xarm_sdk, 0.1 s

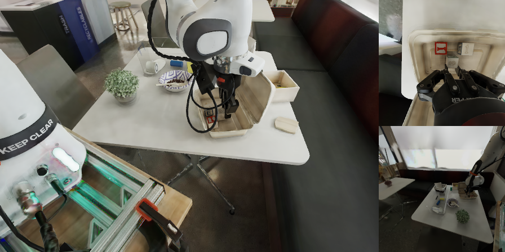R 435 -249 30, 4 -6 -100, 77 64 0, 29. Camera -40 -398 442, 60 38 -70, 51 -86 -2
arm.set_servo_cartesian([435.3, -248.9, 29.8, -179.8, 4.1, 130.0])
arm.set_gripper_position(283)

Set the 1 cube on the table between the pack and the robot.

arm.set_servo_cartesian([435.1, -247.5, 29.9, -179.9, 4.0, 129.9])
arm.set_gripper_position(48)
